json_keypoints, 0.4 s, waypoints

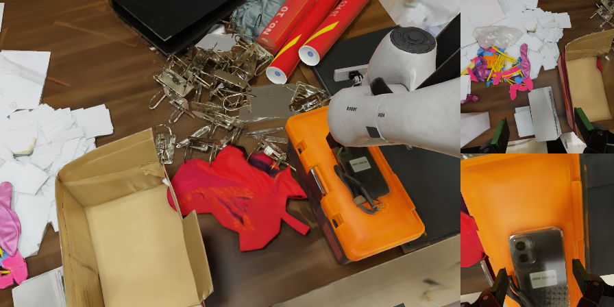R 410 -427 217, 0 0 -100, -6 -100 0, 87. L 353 354 492, 48 -1 -88, 1 -100 2, 88. Camera 73 -13 1049, 44 -15 -89, -33 -94 0
{"right": {"points": [410.0, -426.5, 336.7, 412.8, -373.3, 216.6, 406.8, -480.3, 216.9]}, "left": {"points": [295.1, 355.6, 597.2, 353.0, 300.6, 492.7, 352.2, 408.2, 491.0]}}

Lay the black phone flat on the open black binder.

{"right": {"points": [410.5, -427.1, 310.5, 413.4, -373.5, 190.6, 407.5, -480.5, 190.5]}}
